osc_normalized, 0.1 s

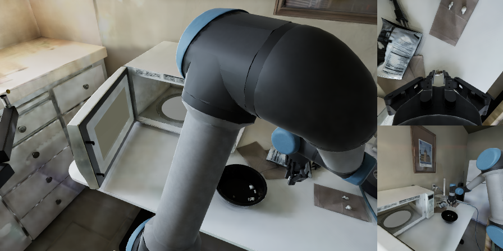R 526 -143 78, 0 -1 -100, -93 -37 0, 23. Camera -129 -6 728, 75 28 -60, 35 -94 1

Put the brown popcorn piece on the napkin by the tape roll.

[0.022, -0.168, -0.042, 0.000, 0.001, -0.059, 0.47]
